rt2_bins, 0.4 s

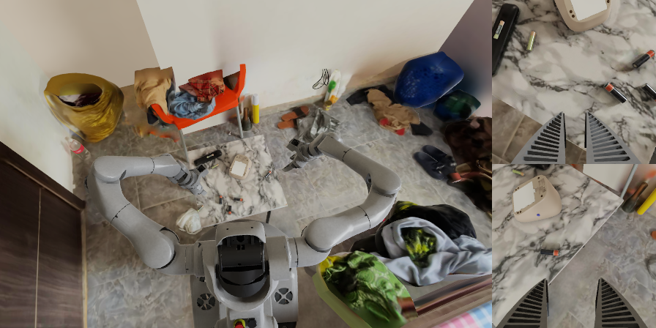R 535 -267 116, 24 30 -92, 80 -60 1, 74. L 436 187 62, 15 -18 -97, -77 -64 0, 31. Camera -164 -7 1408, 48 -3 -87, -6 -100 -1

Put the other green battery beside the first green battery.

0 128 128 128 128 128 128 97 96 138 124 133 131 137 184
